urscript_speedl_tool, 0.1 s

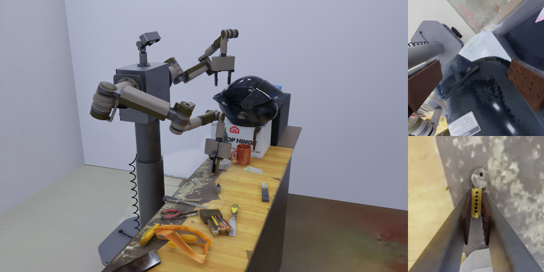R 59 854 1786, -12 97 -21, -84 1 53, 12. L 117 466 2244, -1 100 0, 89 1 45, 84. Camera 872, 0 34 94, 100 0 0

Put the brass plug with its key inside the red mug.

speedl(in_tool([0.001, -0.014, -0.022, 0.03, -0.01, 0.02]), a=5) # right
rq_move(255) # right
speedl(in_tool([0.000, 0.000, 0.000, 0.00, 0.00, 0.00]), a=5) # left
rq_move(0) # left
